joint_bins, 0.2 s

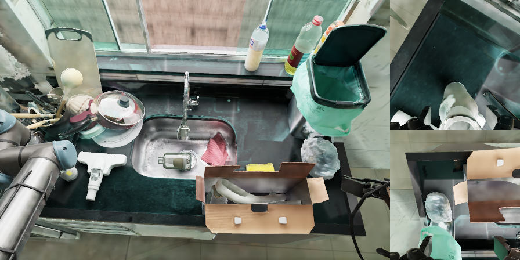R joints 45 -127 110 -94 -71 -40, 366 -359 583, 47 -2 -88, 2 100 -1, 87. L joints 102 -80 111 -120 -90 72, 469 537 282, 0 0 -100, 87 50 0, 78. Camera 185 15 1135, 47 2 -88, 5 -100 0

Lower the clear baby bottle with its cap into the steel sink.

128 128 128 128 128 128 254 128 129 127 129 128 128 112
